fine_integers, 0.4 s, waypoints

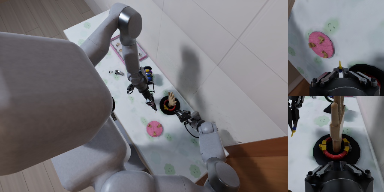R 475 -34 30, -4 72 -69, 100 5 0, 16. L 353 45 77, 10 -67 -73, 58 63 -51, 8. Camera 107 -174 1105, 21 31 -93, 83 -56 0
47492,-3436,2981,-16922,-17857,-7269,1644,35308,4520,7724,7749,25507,-9484,840

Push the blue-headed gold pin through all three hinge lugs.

47467,-3430,2959,-16919,-17855,-7256,1580,39160,3884,8080,12734,22114,-7886,0
